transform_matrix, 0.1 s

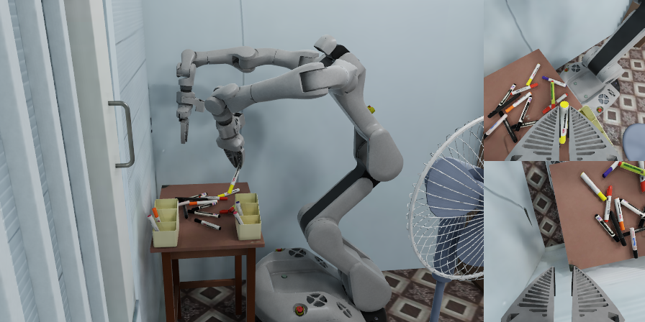R 619 -297 228, 8 4 -100, 21 98 6, 32. L 398 151 257, -24 -42 -88, -81 58 -6, 14. Camera 559 1782 870, -10 -93 -34, -99 11 0
right matrix: -0.974 0.210 0.080 0.619 0.214 0.976 0.042 -0.297 -0.069 0.058 -0.996 0.228; gripper: 0.032
left matrix: -0.531 -0.813 -0.237 0.398 -0.699 0.579 -0.420 0.151 0.479 -0.057 -0.876 0.257; gripper: 0.014

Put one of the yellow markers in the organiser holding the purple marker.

right matrix: -0.974 0.210 0.081 0.619 0.214 0.976 0.043 -0.297 -0.070 0.059 -0.996 0.228
left matrix: -0.412 -0.874 -0.256 0.389 -0.678 0.482 -0.554 0.165 0.608 -0.055 -0.792 0.265; gripper: 0.000
